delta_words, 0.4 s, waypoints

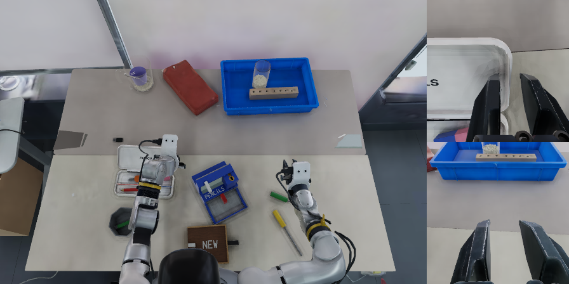R 245 912 347, -9 34 94, 100 0 10, 24. L -139 980 394, 3 85 52, 100 0 -7, 17. Camera 1039, 0 91 42, 100 0 0

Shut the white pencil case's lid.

R right 0 open 1 L down 1 near 1 tipaway 0 close 4
